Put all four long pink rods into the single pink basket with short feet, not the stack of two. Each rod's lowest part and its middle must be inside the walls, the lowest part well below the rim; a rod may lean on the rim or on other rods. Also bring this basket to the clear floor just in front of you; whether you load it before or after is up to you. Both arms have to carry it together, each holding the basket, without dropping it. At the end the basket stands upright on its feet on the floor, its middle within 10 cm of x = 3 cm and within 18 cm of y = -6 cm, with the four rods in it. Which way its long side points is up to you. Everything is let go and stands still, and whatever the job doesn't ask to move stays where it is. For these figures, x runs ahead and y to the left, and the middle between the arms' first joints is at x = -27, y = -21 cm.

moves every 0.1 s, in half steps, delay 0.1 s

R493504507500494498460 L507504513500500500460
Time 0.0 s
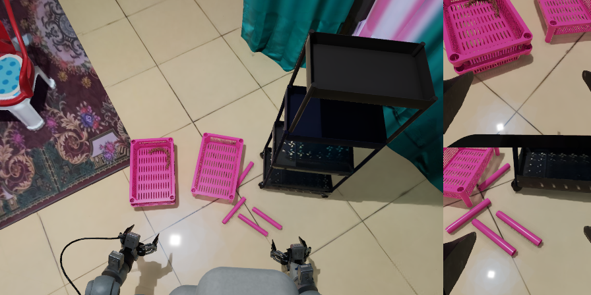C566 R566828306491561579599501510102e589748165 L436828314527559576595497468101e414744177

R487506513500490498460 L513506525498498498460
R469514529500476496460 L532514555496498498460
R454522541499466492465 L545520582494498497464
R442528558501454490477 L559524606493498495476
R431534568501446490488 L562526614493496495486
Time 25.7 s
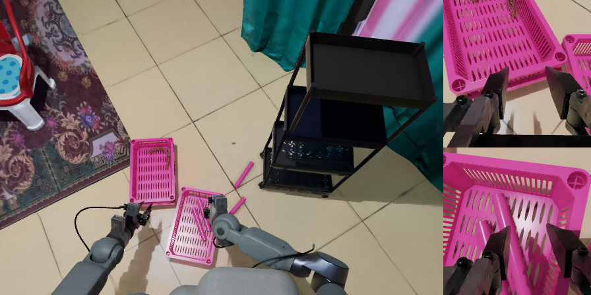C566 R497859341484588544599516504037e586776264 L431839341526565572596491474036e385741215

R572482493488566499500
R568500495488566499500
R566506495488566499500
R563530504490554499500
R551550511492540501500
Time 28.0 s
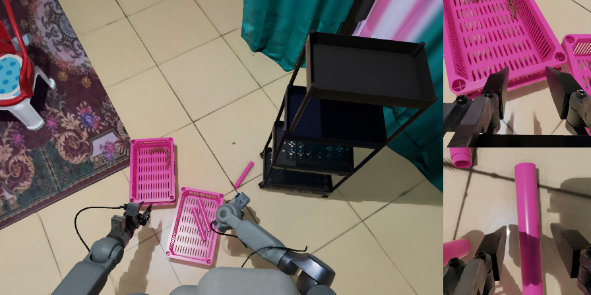C566 R524879345515593532574511434045e576779263 L431839341526565572596491474036e385741215

hold
R502500500500500500460
R502500500500500500460
R500500500500500500466
R500500500500500500481
R500484500500500500481e516490516
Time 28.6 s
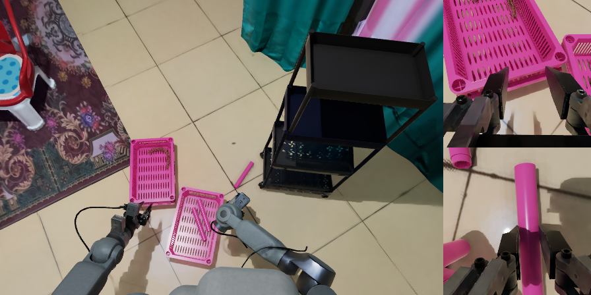C566 R524879346515593532574511434019e578778264 L431839341526565572596491474036e385741215

R500468500500500500481e524488520
R501428506
R494402503
R484390502502494504490
R478390500502490504490
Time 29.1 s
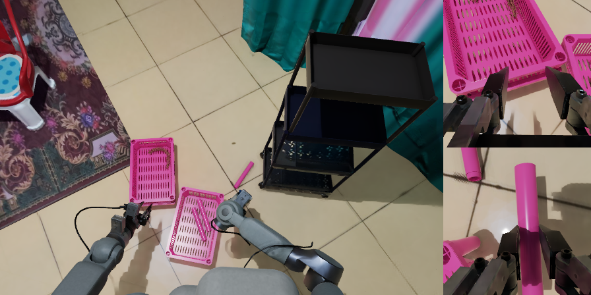C566 R525862345516594532575510434019e584776266 L431839341526565572596491474036e385741215

R456420480503474508490
R432448467503458512490
R413480441501442514490e545488491
R398494428504432518490e544486493
R393518423504428518490
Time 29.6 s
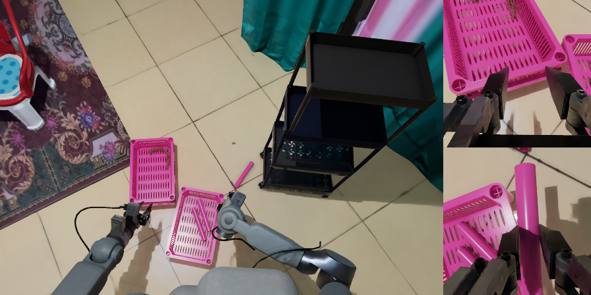C566 R510851337496593535591518463019e591774266 L431839341526565572596491474036e385741215

R389538421504428518490
R393566423501432514490
R404586428501436512490
R428580447501452508490e469508509
R454568463500468504490e469508507
